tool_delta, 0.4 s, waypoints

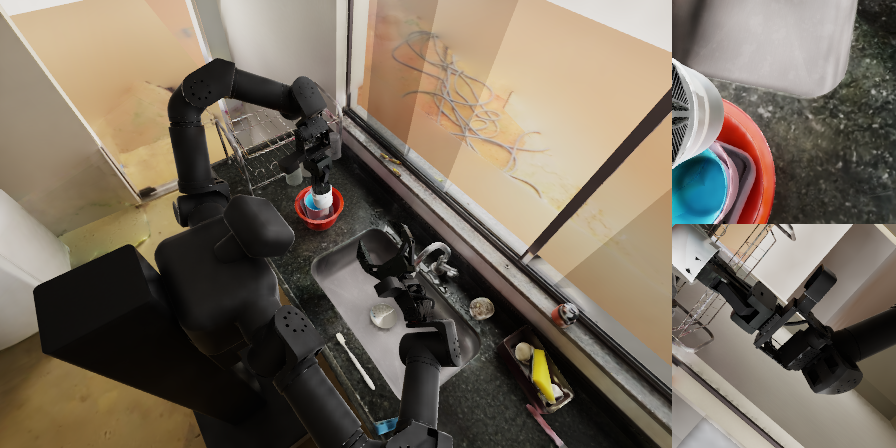R 98 730 529, -41 -14 90, 72 -65 22, 95. L -44 858 733, 9 98 -19, -69 20 69, 6. Camera 1181, 0 81 59, 100 0 0

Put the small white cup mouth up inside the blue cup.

R499500500500500500500 L480553482477491502532
